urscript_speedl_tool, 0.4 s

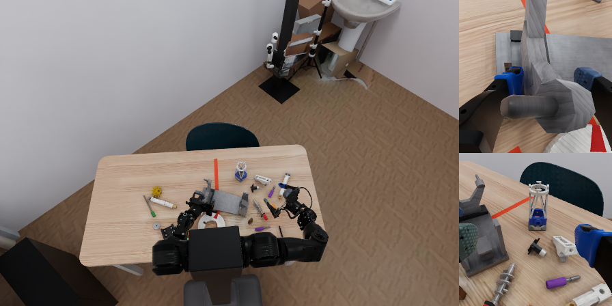R 186 1159 469, -70 18 69, 70 -1 71, 95. L -118 1286 486, 42 56 72, 91 -21 -36, 51. Camera 1334, -1 86 51, 100 1 0

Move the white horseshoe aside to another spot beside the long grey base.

speedl(in_tool([0.000, 0.000, 0.000, 0.00, 0.00, 0.00]), a=5) # right
rq_move(0) # right
speedl(in_tool([-0.026, 0.022, -0.091, 0.19, -0.16, 0.23]), a=5) # left
rq_move(116) # left
